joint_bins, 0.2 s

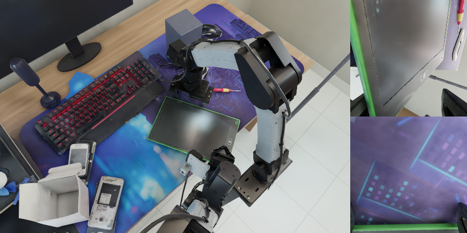R joints -3 114 74 -50 0 59, 352 -247 13, 0 0 -100, -88 -47 0, 98. L joints -78 105 33 36 -13 -99, 123 -164 25, 39 -72 -57, 27 -51 82, 66. Camera 53 90 766, 33 -29 -90, -66 -75 0

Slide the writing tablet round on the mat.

134 127 126 130 130 127 255 128 128 128 128 128 128 172
